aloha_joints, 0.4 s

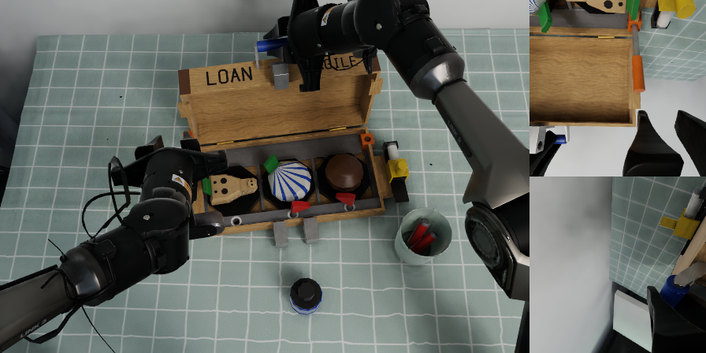R joints 28 118 -109 27 51 86, 470 2 201, 37 54 -75, -86 -11 -50, 16. L joints -49 83 -48 66 44 77, 329 144 173, 78 9 -62, -13 99 -1, 30. Camera 3 0 849, 38 3 -93, 0 -100 -3
[-0.851, 1.455, -0.829, 1.150, 0.775, 1.343, 0.31, 0.481, 2.056, -1.906, 0.470, 0.897, 1.495, 0.16]

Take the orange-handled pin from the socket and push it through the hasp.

[-0.849, 1.547, -0.883, 1.133, 0.752, 1.333, 0.31, 0.486, 2.051, -1.896, 0.470, 0.882, 1.493, 0.00]
